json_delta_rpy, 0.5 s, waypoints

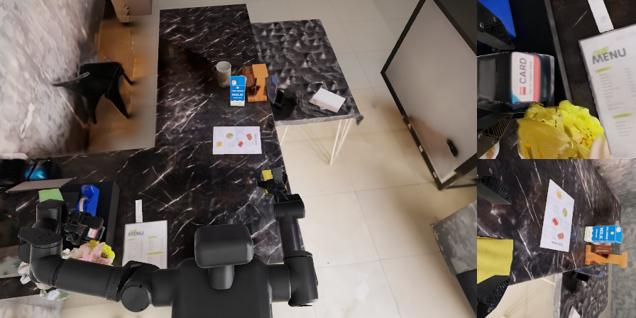R 594 -230 162, 82 12 -56, 16 -99 2, 103. L 319 644 136, 2 8 -100, -98 18 0, 92. Camera -133 -30 1499, 52 -3 -85, -4 -100 1

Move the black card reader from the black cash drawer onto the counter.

{"left": {"position": {"x": 1.2, "y": 0.4, "z": 1.4}, "grip": 0.34}}
